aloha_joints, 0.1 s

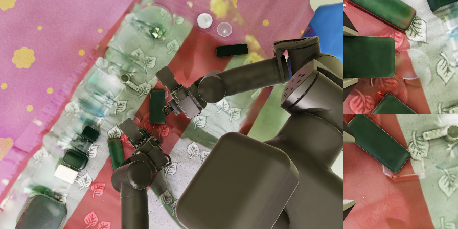R joints -8 -41 50 -101 -95 20 -63, 298 -189 68, 25 -6 -97, -26 -97 0, 81. L joints -13 16 -52 -89 73 48 59, 290 7 56, 25 -6 -97, -23 -97 0, 60. Camera 155 28 1224, 11 -15 -98, -80 -60 0
[-0.223, 0.287, -0.904, -1.550, 1.272, 0.835, 1.034, 0.57, -0.135, -0.714, 0.879, -1.756, -1.658, 0.350, -1.100, 0.76]

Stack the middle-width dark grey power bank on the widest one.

[-0.246, 0.270, -0.922, -1.510, 1.257, 0.841, 1.003, 0.44, -0.135, -0.714, 0.879, -1.756, -1.658, 0.350, -1.100, 0.77]
